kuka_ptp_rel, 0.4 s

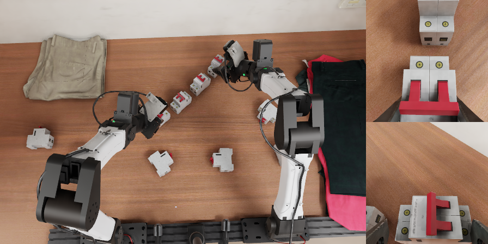R joints 1 136 95 -3 -40 -30, 580 -131 62, 55 65 -52, 75 -66 -2, 73. L joints -12 100 49 -6 19 28, 375 111 51, 44 -45 -78, -72 -70 0, 37. Camera 28 24 904, 36 0 -93, -4 -100 -1

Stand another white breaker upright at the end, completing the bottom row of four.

R: PTP_REL {A1 0.44, A2 1.66, A3 1.56, A4 -0.14, A5 0.30, A6 -0.28}
R: GRIP(71.5)
L: PTP_REL {A1 0.09, A2 0.25, A3 0.72, A4 -0.57, A5 0.09, A6 0.10}
L: GRIP(25.6)
